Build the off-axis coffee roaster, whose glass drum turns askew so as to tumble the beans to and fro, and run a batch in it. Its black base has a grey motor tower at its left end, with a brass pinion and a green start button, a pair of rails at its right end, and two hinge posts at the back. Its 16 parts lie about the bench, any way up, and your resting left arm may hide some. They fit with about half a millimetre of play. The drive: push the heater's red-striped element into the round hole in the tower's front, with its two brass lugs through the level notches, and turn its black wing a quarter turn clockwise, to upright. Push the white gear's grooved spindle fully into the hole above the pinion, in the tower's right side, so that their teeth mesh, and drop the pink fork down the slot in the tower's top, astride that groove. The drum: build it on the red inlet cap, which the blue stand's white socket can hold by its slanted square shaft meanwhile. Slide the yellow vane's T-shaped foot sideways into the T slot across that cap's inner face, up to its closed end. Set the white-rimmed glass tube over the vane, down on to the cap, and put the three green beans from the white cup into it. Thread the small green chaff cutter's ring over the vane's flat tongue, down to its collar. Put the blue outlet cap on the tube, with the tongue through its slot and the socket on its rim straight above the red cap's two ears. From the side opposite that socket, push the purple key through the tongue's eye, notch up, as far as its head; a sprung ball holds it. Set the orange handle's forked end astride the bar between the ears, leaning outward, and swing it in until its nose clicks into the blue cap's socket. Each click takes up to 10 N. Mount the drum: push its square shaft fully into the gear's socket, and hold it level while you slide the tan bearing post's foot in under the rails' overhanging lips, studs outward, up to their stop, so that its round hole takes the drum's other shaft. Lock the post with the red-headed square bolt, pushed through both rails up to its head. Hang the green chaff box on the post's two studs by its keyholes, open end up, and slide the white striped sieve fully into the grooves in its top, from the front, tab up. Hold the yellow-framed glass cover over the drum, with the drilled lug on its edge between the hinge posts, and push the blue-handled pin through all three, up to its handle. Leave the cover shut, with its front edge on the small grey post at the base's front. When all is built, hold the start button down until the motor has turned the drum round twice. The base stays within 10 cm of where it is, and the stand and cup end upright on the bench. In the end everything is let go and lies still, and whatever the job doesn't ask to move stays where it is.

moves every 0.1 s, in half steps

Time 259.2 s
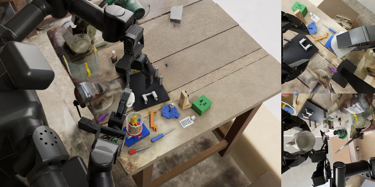C557 R487746411526510596517402506060e472709268 L497764428506597477408514537084e417697483

R497496517506498535490
R497500517502502535490
R494502519500502536490
R486504521499506534490
R484508522497510533490
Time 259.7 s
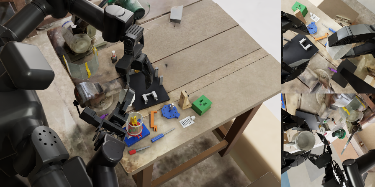C557 R487750414526519595547412505060e475711270 L497764428506597477408514537084e417697483

R478510522495510534490
R479510524494512532490
R479510524493512530490
R476508528493512530490e528546546
R480508528493512530490e526550552
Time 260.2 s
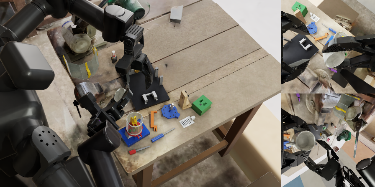C557 R483757418530537588573432504060e482718280 L497764428506597477408514537084e417697483

R478510527497512533490
R487520527498514532490
R492530529499516534490
R496546531502516535490
R499556534506516533490
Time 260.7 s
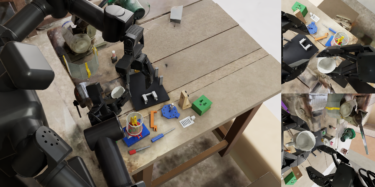C557 R479767425527549583592461493060e484731291 L497764428506597477408514537084e417697483

R497540520504510521490
R496544518504508521490
R497554526507512528490
R498552519505510524490
R496552518505510522490
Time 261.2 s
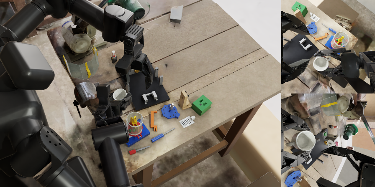C557 R480779430525550583596480482060e481740294 L497764428506597477408514537084e417697483

R498556523506512526490
R495554521505510524490
R496546513501506515490
R496538509501504511490
R497532508504502507490
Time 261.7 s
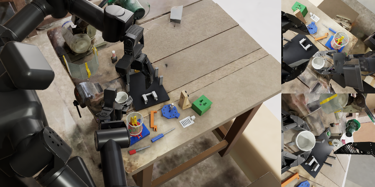C557 R480790433524551582597495475060e477746296 L497764428506597477408514537084e417697483

R496528506
R496522504500502504490
R496516504
R498512505502502504490
R498512505
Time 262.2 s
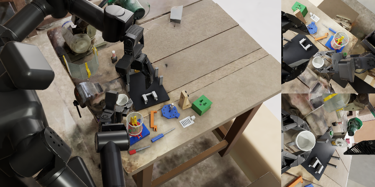C557 R480795434524552582596497474060e475748297 L497764428506597477408514537084e417697483

R496512506502500504490
R496512506e487514500
R497506504e488512499
hold
R502496504
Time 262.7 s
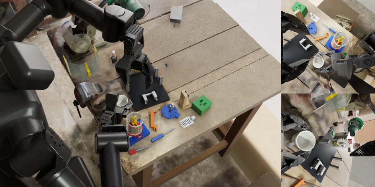C557 R479798434523552582596499474060e473750297 L497764428506597477408514537084e417697483

R502494504
R500494504
R500494504
R500494504
R502494504
R502494504
R501496502
R499496503
R499496503
R501496502
R501496502
R500502504504502503490
R500508504
R499510503
R497508504
R496504502
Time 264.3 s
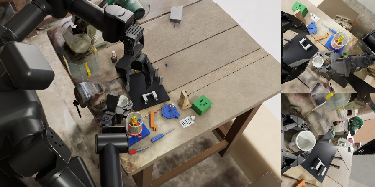C557 R479800435523551583596500473060e472751297 L497764428506597477408514537084e417697483

R496502502
hold
hold
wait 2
R498498501501500502514
R498498501501500502514
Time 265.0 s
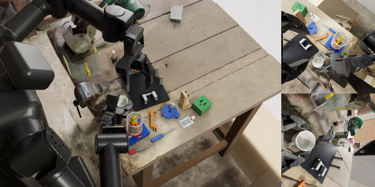C557 R479800435523551583596501473064e472751297 L497764428506597477408514537084e417697483

R500500500500500500512
R502500499500500500505
hold
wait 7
R495492487
R493484472
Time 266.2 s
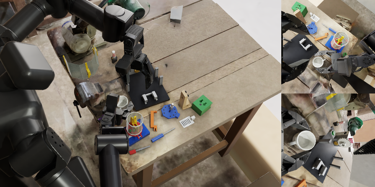C557 R479799433523551583596501473073e473750296 L497764428506597477408514537084e417697483

R485462461496498500500
R478446457490496498500
R474414466484488495500
R469394473476482492500
R477376480474480488462
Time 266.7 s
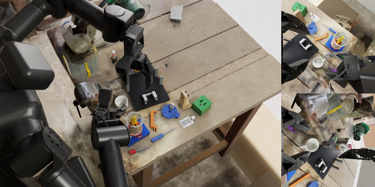C557 R470785421515567573598498482069e480740294 L497764428506597477408514537084e417697483

R481376485477480489462
R498414501490488489470e541476555
R506426490489484492489e540460543
R492426462477478498500
R516424456481478494500
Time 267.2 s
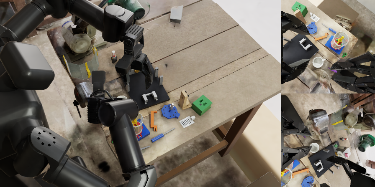C557 R465765414504579561600495500035e492729306 L497764428506597477408514537084e417697483

R521450449482476496500
R520472456487482497500
R521496458492486497500e500468469
R517520444489484501500e488486454
R518528435489482501500
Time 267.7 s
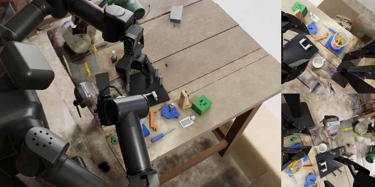C557 R469763400493586551598496519035e494719301 L497764428506597477408514537084e417697483

R511540443489482501500
R506552450489486501500e477518458
R502558452488486499500
R499538467493490499500
R492542471491490500500e489478465
